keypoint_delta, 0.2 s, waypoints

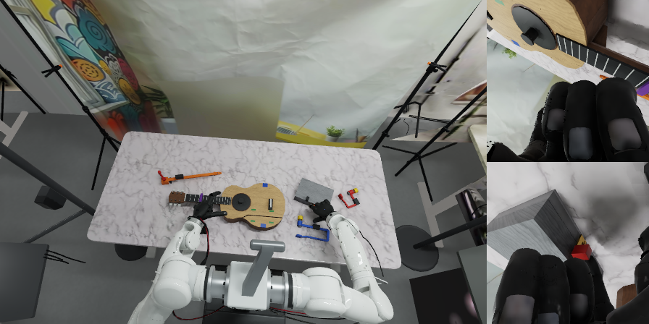R 392 1366 472, -34 94 -3, 10 1 -99, 54, tips -1 -118 216, 20 -177 206, 12 -122 113, 25 -126 115, 25 -115 98. L -113 1252 460, 89 43 16, -27 21 94, 93, tips -58 107 197, -54 228 195, -9 130 109, -4 126 98, 9 126 85. Camera 1416, 0 87 50, 100 0 0

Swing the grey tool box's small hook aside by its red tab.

R512503495499500505499500496
